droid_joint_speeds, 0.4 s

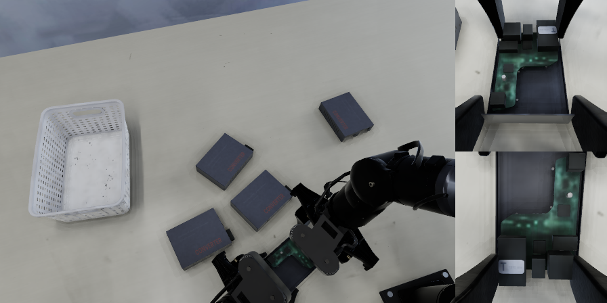R joints 28 89 -30 25 39 -109, 157 -164 26, -9 18 -98, 90 43 -1, 56. L joints -80 108 -31 -20 -37 7, 117 -75 26, 34 -72 -60, -91 -42 -1, 69. Camera 66 21 620, 45 -12 -88, -25 -97 0

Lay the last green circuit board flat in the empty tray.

[0.01, -0.01, 0.03, 0.02, -0.04, 0.03, 0.54, 0.00, 0.00, 0.00, -0.01, 0.00, 0.00, 0.41]
